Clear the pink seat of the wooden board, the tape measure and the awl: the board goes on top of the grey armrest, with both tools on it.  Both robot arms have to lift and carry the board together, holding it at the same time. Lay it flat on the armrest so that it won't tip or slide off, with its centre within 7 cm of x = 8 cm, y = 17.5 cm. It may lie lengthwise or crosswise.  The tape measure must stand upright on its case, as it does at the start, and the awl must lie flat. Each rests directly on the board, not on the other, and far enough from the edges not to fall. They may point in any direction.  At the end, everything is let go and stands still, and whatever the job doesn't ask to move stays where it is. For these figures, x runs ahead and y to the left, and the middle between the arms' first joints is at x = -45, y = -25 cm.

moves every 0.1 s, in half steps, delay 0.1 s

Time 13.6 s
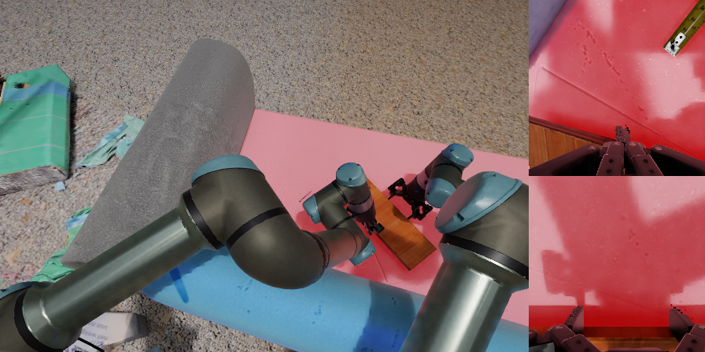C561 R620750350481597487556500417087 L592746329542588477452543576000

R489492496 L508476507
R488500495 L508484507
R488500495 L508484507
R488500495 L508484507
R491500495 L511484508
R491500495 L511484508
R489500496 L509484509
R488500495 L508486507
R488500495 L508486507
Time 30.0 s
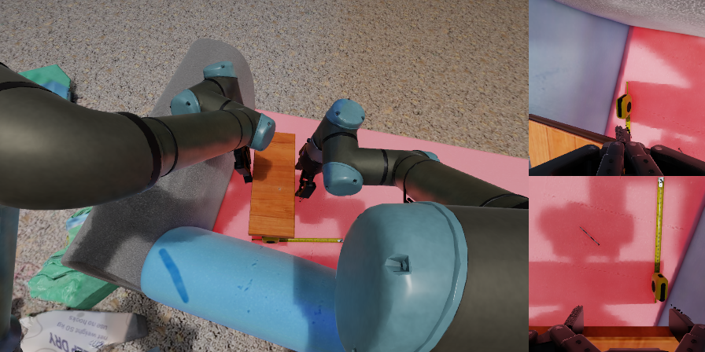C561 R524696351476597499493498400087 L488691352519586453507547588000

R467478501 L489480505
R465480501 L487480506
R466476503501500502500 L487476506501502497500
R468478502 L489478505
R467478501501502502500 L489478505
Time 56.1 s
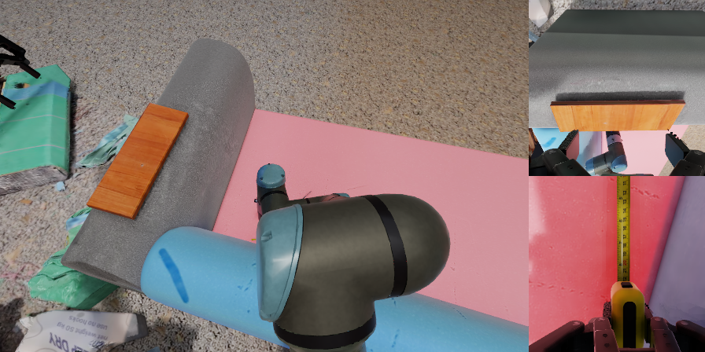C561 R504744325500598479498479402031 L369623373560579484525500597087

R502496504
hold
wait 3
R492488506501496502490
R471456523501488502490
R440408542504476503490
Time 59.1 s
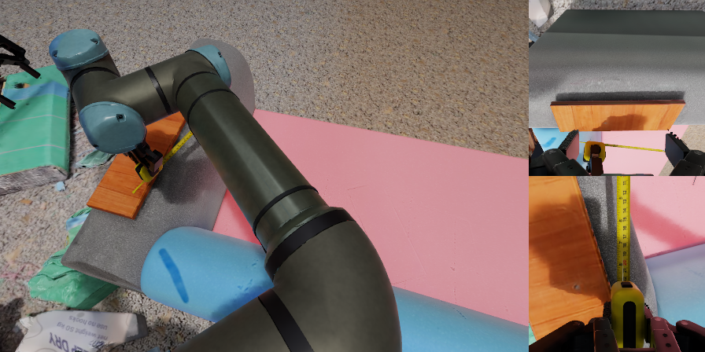C561 R428652339500600493587497451031 L369623373560579484525500597087

R389512492504456505490
R429512490504470503490
R468508493501486502490
R492508497
R499506498
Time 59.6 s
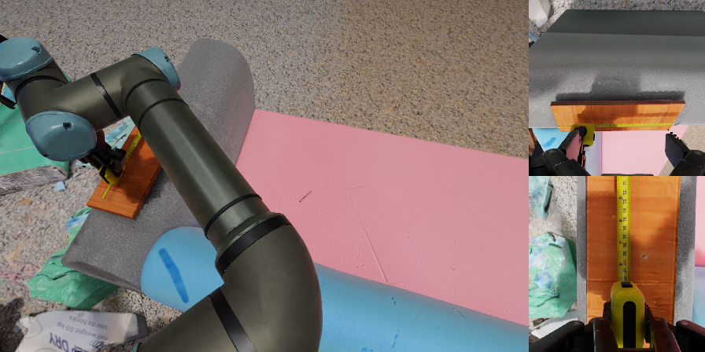C561 R409653338498600496597500475031 L369623373560579484525500597087

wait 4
R500506500
R500510500
R500514500
R500512500
R500514500
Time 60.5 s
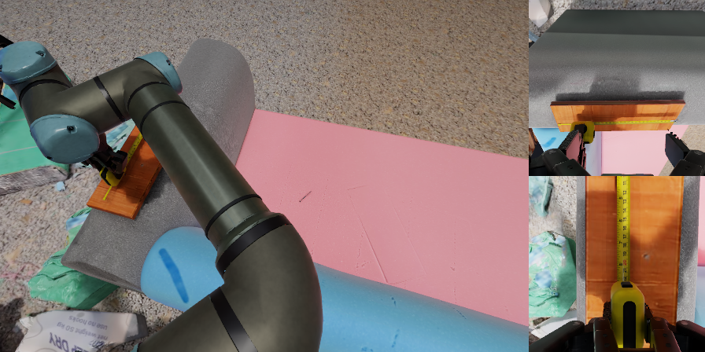C561 R409655338498600495597501476031 L369623373560579484525500597087

R500514500
R500512500
R499512498
R499514498
R499512498
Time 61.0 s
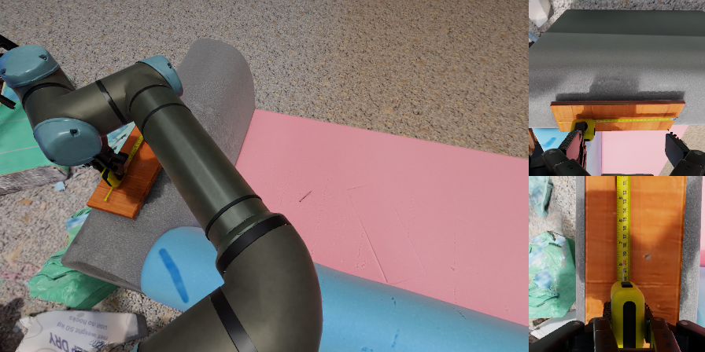C561 R409656338498600496597501476031 L369623373560579484525500597087

R501514497
R501512497
R499510498
R498506501
R500508500
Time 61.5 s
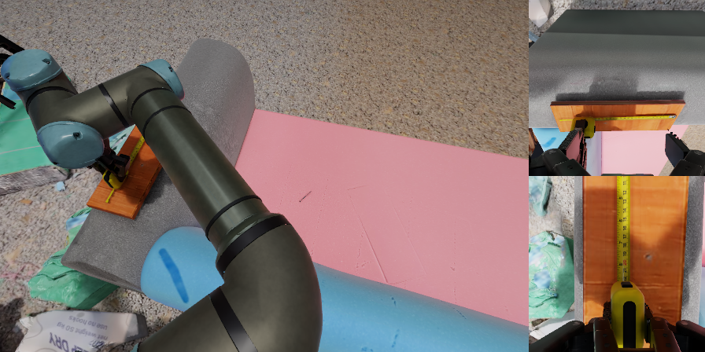C561 R409658338498600496597501476031 L369623373560579484525500597087

R499510498
R499510498
R499508498
R499508498
R499510498
R499506498
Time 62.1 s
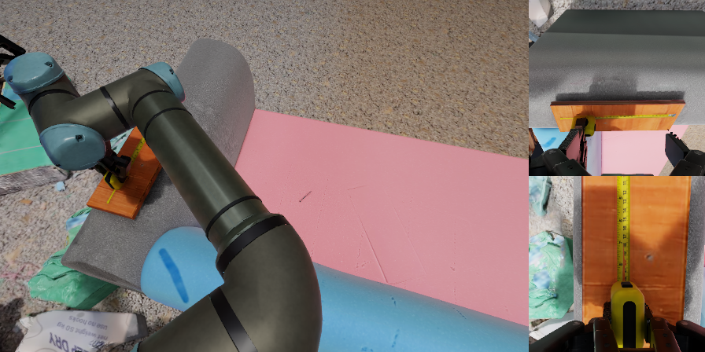C561 R409660338498600496597501476031 L369623373560579484525500597087

R499506498
R499506498
R499504498
R499504498
R499504498
R499504498
R499504498
R499504498
R499504498
R499504498
R499504498
R499504498
R499504498499500498524
R499504498499500498524
R499502498499500498524
R500500500500500500516
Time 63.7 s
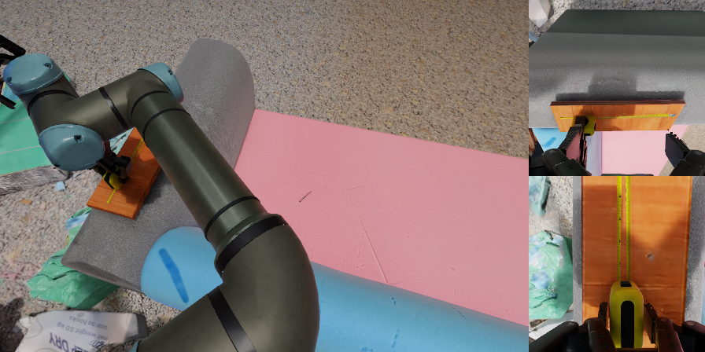C561 R409660338499600495597500475039 L369623373560579484525500597087

R501496502
hold
R501482502
R501472502
R501462502
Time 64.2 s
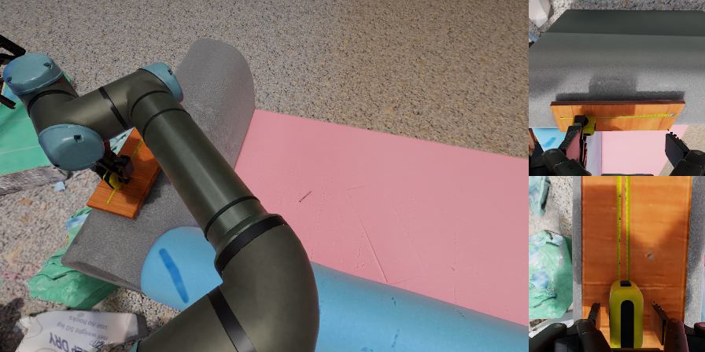C561 R409659338499600495597500475055 L369623373560579484525500597087

R501460502
R501456502
R500456500
R500458500
R499460503
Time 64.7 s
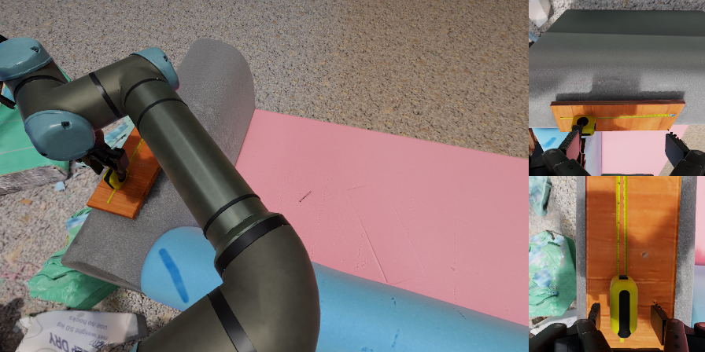C561 R409652338499600495597500475055 L369623373560579484525500597087

R499472503
R498484501
R502502499
hold
hold
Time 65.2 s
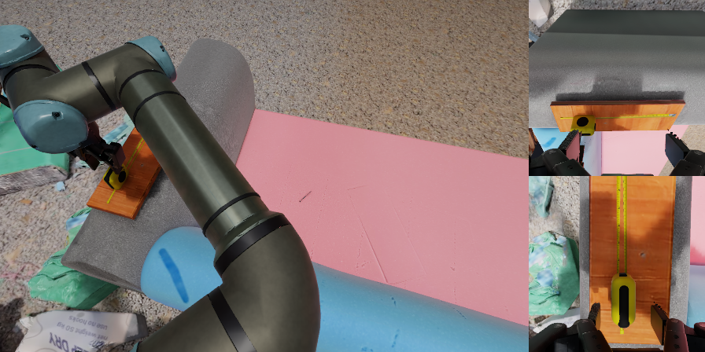C561 R409648338499600495597500475055 L369623373560579484525500597087

hold
hold
R514496506502508499500
R550490520502526499500
R597486535504550498500
R636480541505568497500
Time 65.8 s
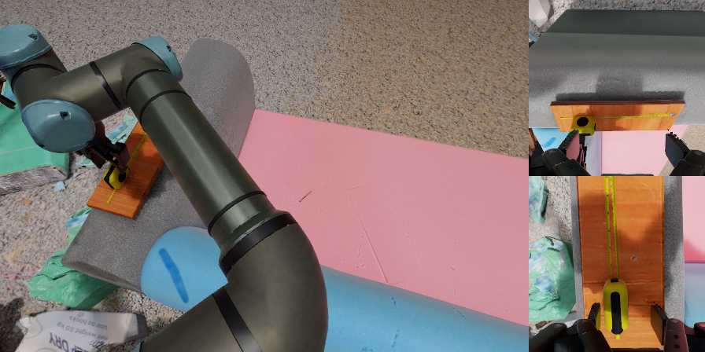C561 R414648340499600496594500467055 L369623373560579484525500597087

R651484531505572497500
R638486518505566497500
R597492506504546498500
R546494502502522499500
R512498501
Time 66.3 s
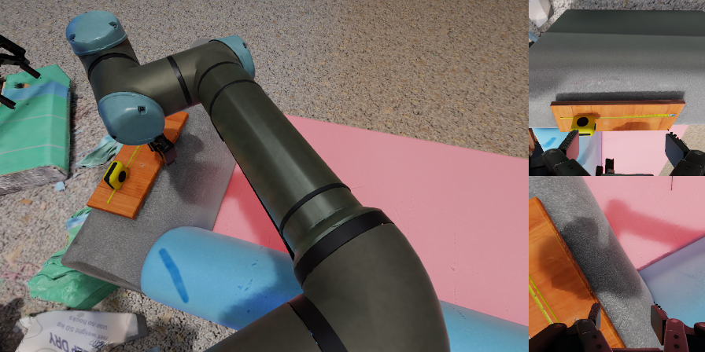C561 R440646345500600499570500429055 L369623373560579484525500597087

hold
hold
hold
R512514512
R549560545
R606628586
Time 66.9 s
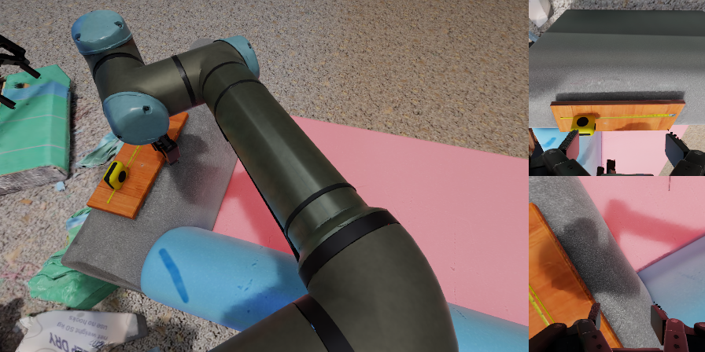C561 R443647347499600500569500427055 L369623373560579484525500597087

R669700614
R627646578
R656670573
R695700567
R679682557
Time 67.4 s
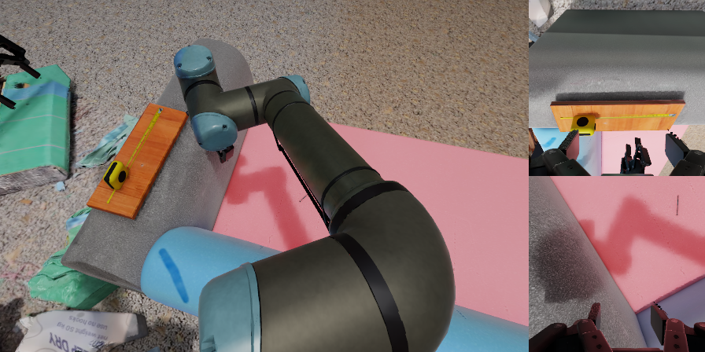C561 R473680366499600500569500427055 L369623373560579484525500597087

R687680532
R703690510
R685672506
R663652483
R650638469
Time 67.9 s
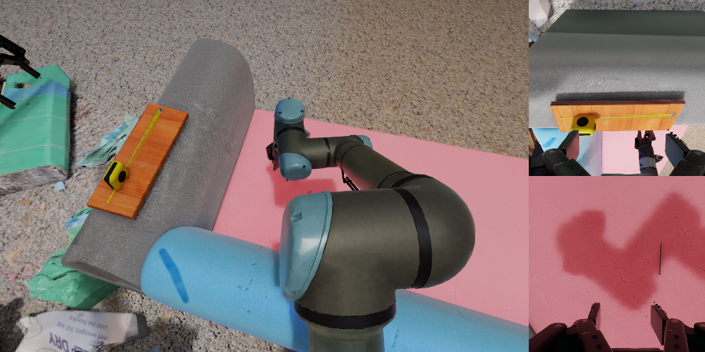C561 R516720372500600500569500427055 L369623373560579484525500597087

R677658456
R610600465
R548548479
R512516492
R500506496
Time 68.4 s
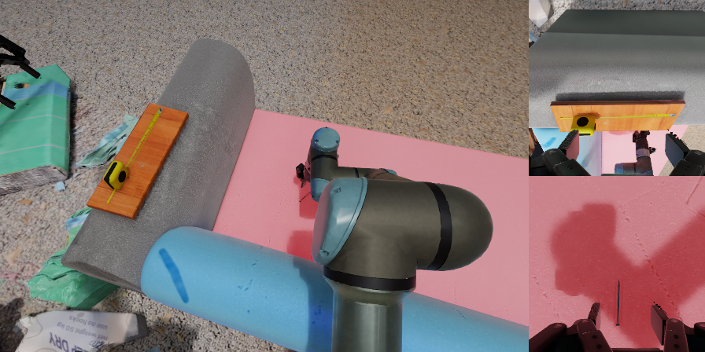C561 R541742367500600500569500427055 L369623373560579484525500597087

R500506496
R501504497
R499502498
hold
hold
R498510501500500500484
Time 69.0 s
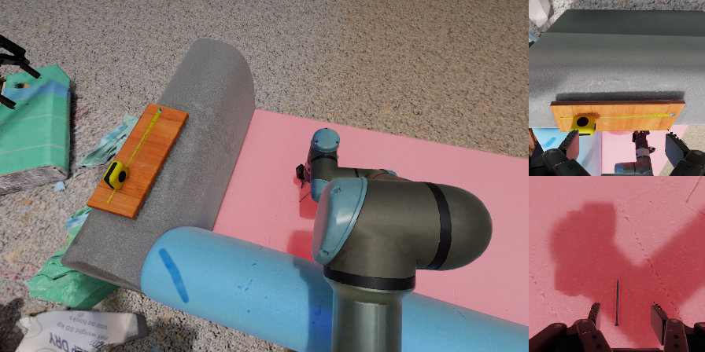C561 R541743366500600500569500427055 L369623373560579484525500597087

R496518502500500500484
R495522503500502500486
R495516503
R496514502
R497514504
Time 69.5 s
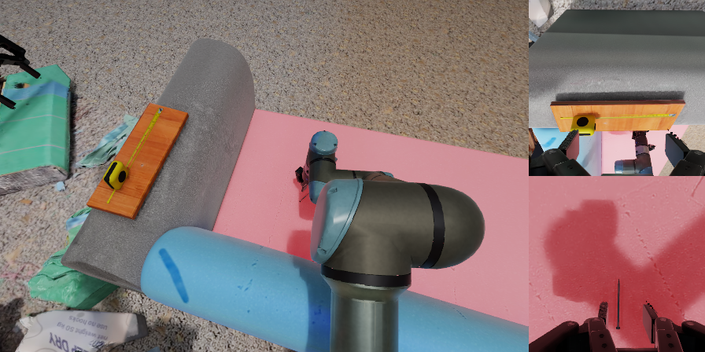C561 R540746366500600499568500427039 L369623373560579484525500597087

R497514504
R495512504
R496510502
R497508504
R496508502
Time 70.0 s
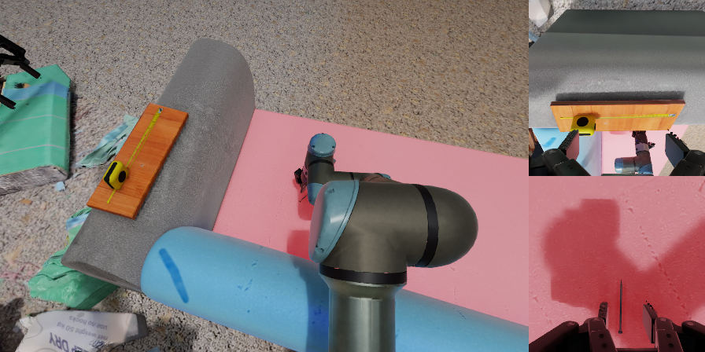C561 R540749366500600499568500427039 L369623373560579484525500597087

R497508504
R496506502
R499506503
R499504503
R499506503
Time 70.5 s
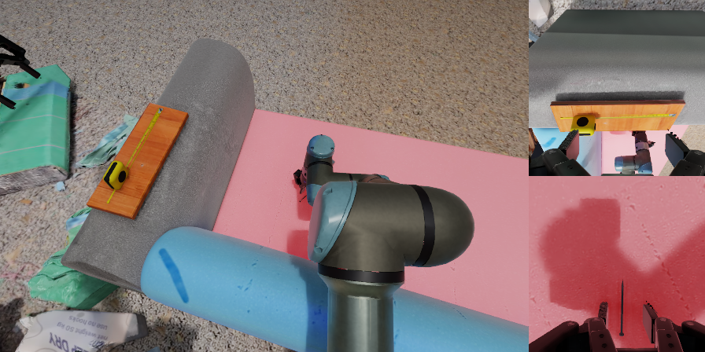C561 R539751366500600499568500427039 L369623373560579484525500597087

R497504504
R496504502
R497504504
R499504503
R499504503
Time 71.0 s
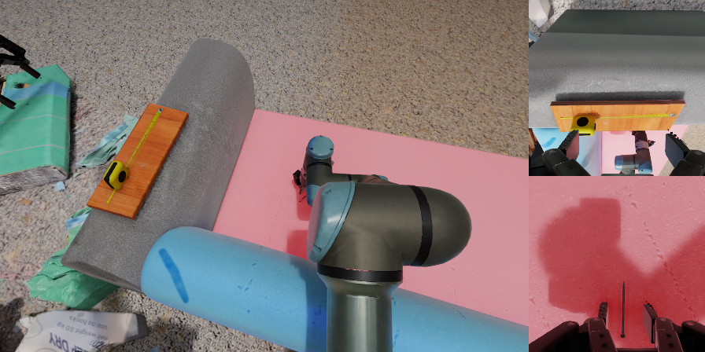C561 R539752367500600499568500427039 L369623373560579484525500597087

R498504501
R499504503
R497504504
R499502503
hold
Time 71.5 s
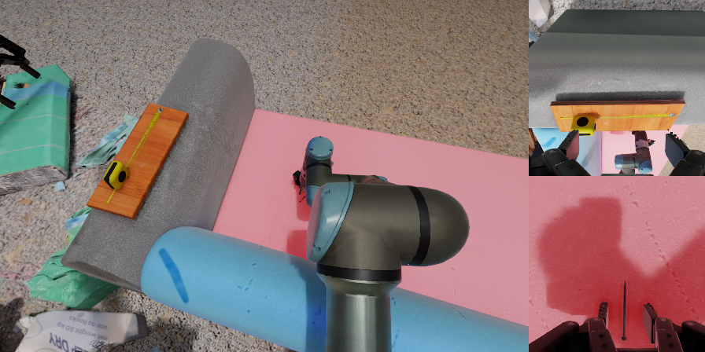C561 R539753367500600499568500427039 L369623373560579484525500597087

hold
hold
R498500501502502499460
R500500500502502499460
R500500500500502500463
R501498502500500500479
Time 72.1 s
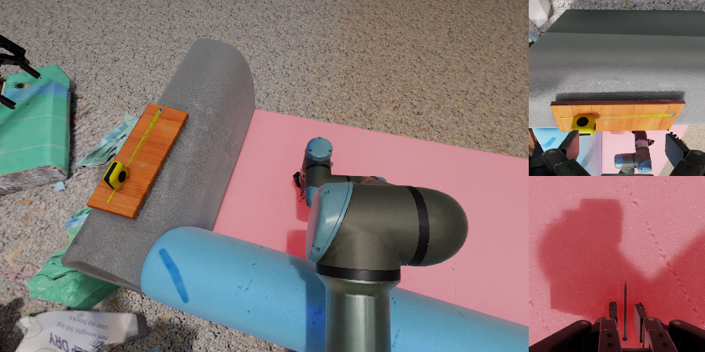C561 R539754367500600500567500426013 L369623373560579484525500597087

R499498503500500500495
hold
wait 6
R500488500
R500476500
R501464502
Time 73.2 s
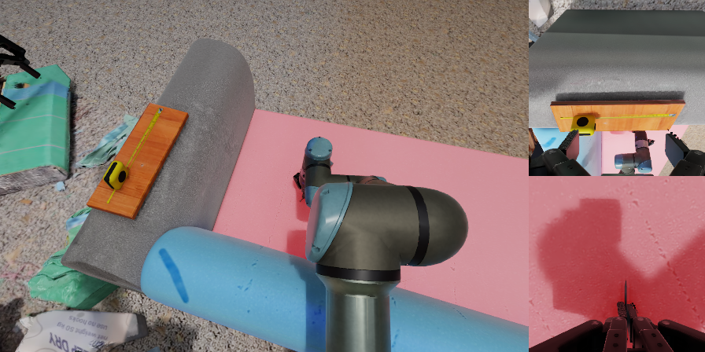C561 R539753367500600500567500426004 L369623373560579484525500597087

R502464504
R501478502
R501490502
R502496504
R502496504
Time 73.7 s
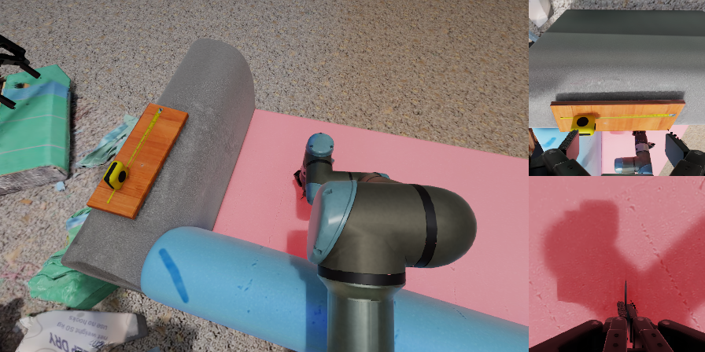C561 R539748367500600500567500426004 L369623373560579484525500597087

R502496504
R502496504
R502496504
R501496502
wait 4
R487490504
R450456520
R396404537
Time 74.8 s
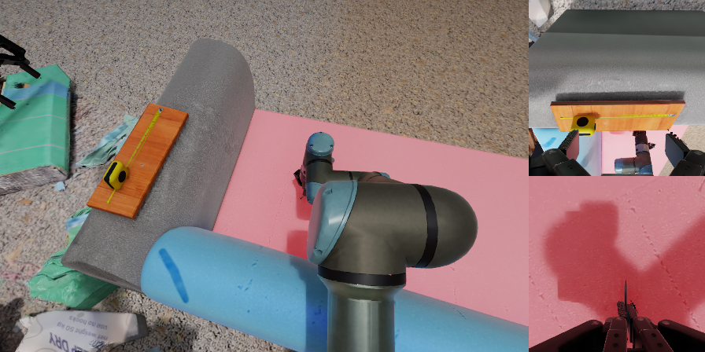C561 R539748367500600500567500426004 L369623373560579484525500597087

R341350548
R297308539
R355364522
R340344504
R319320484
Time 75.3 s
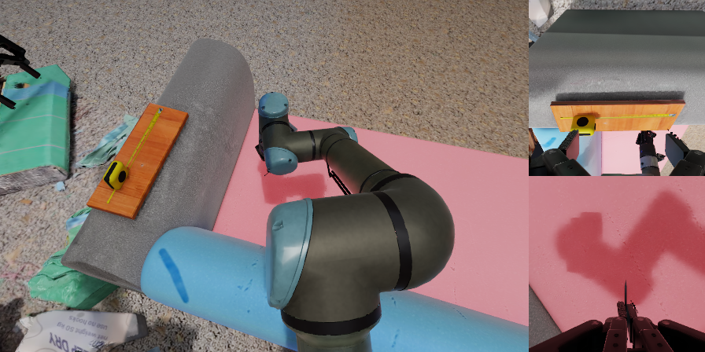C561 R505716375500600500567500426004 L369623373560579484525500597087

R336336484
R343336465
R346334444
R359350448
R387370446
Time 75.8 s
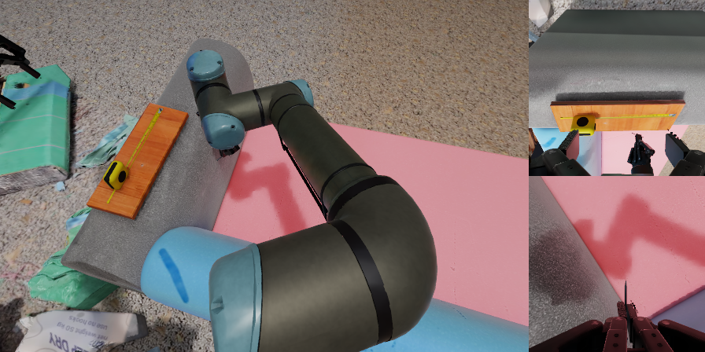C561 R467677367500600500567500426004 L369623373560579484525500597087

R409394446
R406390443
R459450471
R489488492
hold
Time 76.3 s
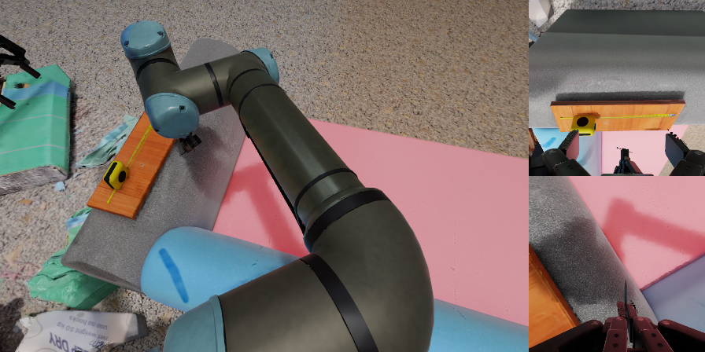C561 R451658358500600500567500426004 L369623373560579484525500597087

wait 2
R486500503500492500496
R451500504498474501496
R406504503496448502496
R375512494495430503496
R368516484495424503496
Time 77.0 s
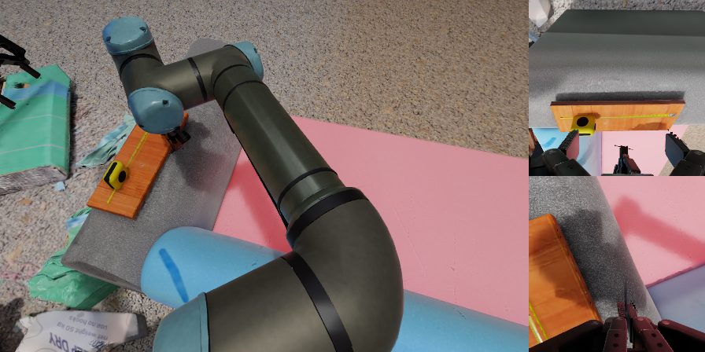C561 R444657359499600499577500436004 L369623373560579484525500597087

R383518475495434503496
R422516476496454502496
R463514484496478502496
R491510495497494499496
R499508498
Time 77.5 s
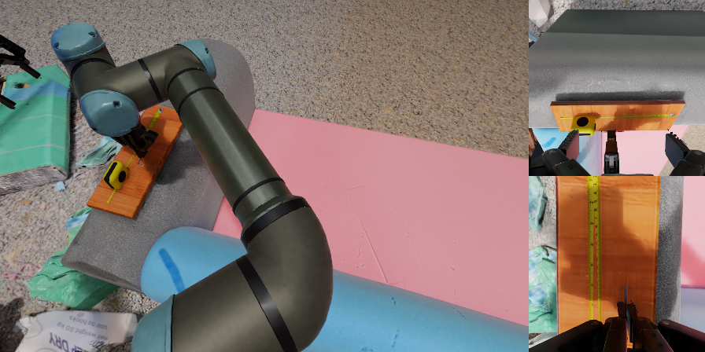C561 R422658355498600496597501475004 L369623373560579484525500597087

R500508500
R499508498
R500504500
R501506497
R501506497
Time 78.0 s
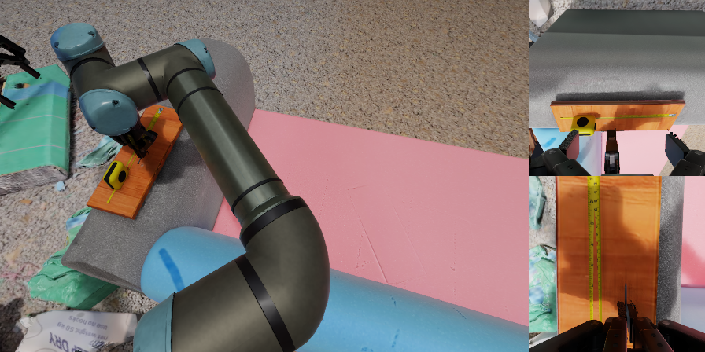C561 R422659355499600496597500475004 L369623373560579484525500597087

R498500501
hold
hold
hold
hold
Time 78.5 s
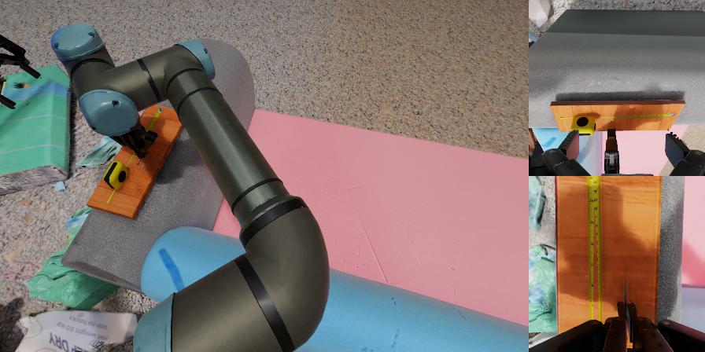C561 R422659355499600495597500475004 L369623373560579484525500597087

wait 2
R502504499
R502508499
R500508500
R499502503
R501500502
R500504500
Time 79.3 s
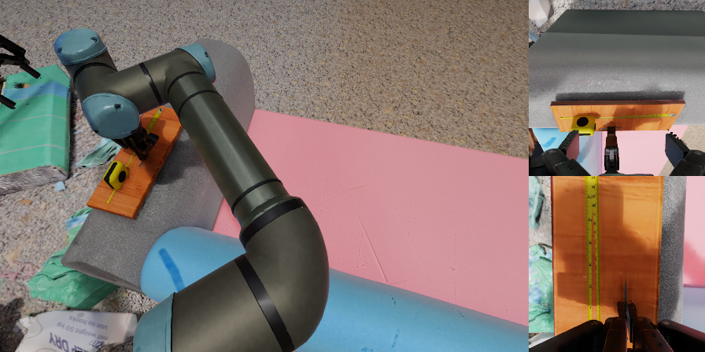C561 R422662355499600495597500475004 L369623373560579484525500597087

R500502500
R499498503
R501500502
R501498502
R500500500
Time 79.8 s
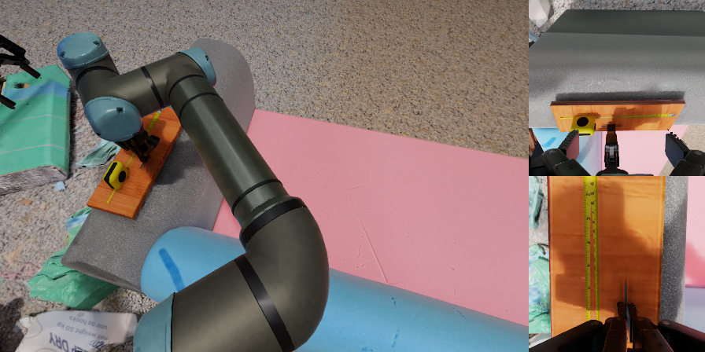C561 R422663354499600495597500475004 L369623373560579484525500597087

R500498500
R501498502
R499496503
R499496503
R499498503
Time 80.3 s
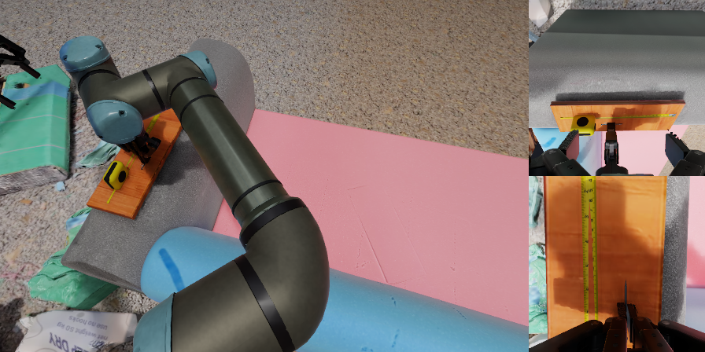C561 R422665354499600495597499475004 L369623373560579484525500597087

R500502500
hold
hold
hold
hold
